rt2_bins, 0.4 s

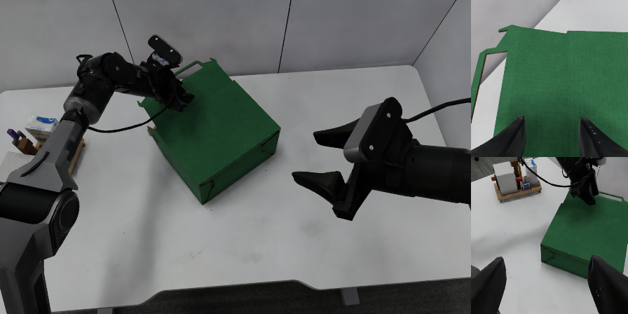R 226 -129 406, 45 72 -53, 84 -54 0, 61. L 522 77 173, 37 -52 -77, -81 -59 1, 38. Camera 12 -15 845, 45 -2 -89, -5 -100 0

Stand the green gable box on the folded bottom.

0 128 128 128 128 128 128 101 159 175 121 114 118 128 184
